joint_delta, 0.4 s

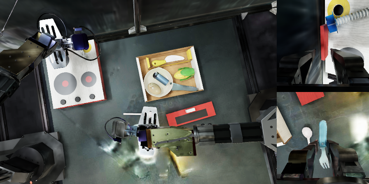R joints -5 34 -20 0 75 10, 47 32 82, 0 1 -100, -96 27 0, 15. L joints 60 10 18 17 43 50, 405 284 100, 39 -1 -92, -92 2 -39, 28. Camera 131 54 767, 7 -2 -100, -19 -98 0

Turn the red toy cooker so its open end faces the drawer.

R431459568499478563485 L504525505505478491500
